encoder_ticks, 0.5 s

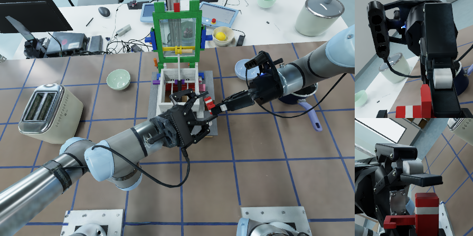R joints 74 -87 97 -33 -35 -102, 392 -114 378, -29 93 -22, 55 -2 -83, 19. L joints -112 -92 -129 25 55 41, 404 -98 383, 53 -82 -23, -78 -37 -50, 65. Camera 182 -28 795, 41 4 -91, -2 -100 -6
2894,1056,3149,1668,1649,885,19,771,1005,582,2329,2675,2517,65

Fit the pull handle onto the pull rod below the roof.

2894,1056,3150,1668,1649,885,0,785,1018,564,2334,2661,2520,64
